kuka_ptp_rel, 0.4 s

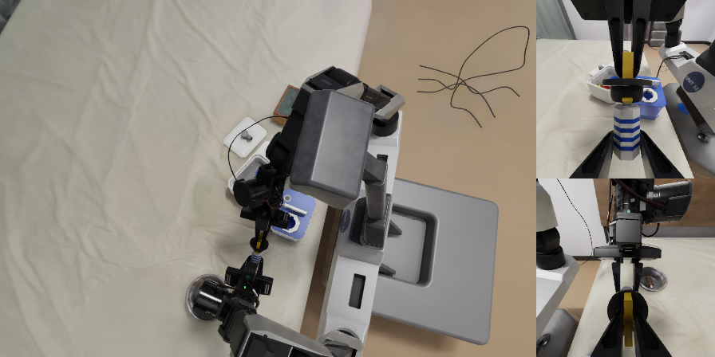R joints 59 120 -89 12 10 -34, 248 129 235, 0 71 -71, 100 0 0, 8. L joints -7 94 -42 14 -42 79, 248 184 182, -1 -71 -71, -100 -1 3, 26. Camera 207 206 1051, 7 -28 -96, -97 -26 0

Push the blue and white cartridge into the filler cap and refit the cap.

R: GRIP(0.0)
L: PTP_REL {A1 -1.88, A2 -1.13, A3 -0.62, A4 0.31, A5 0.90, A6 -2.35}
L: GRIP(14.3)
